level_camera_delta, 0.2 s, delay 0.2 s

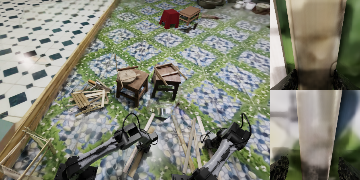R 660 1120 341, -1 100 -1, 100 1 0, 62. L 101 1123 319, -1 100 0, 89 1 -46, 43. Camera 843, 3 76 65, 100 -3 0

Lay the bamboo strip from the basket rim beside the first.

R503503502502500499499 L500500500500500500487
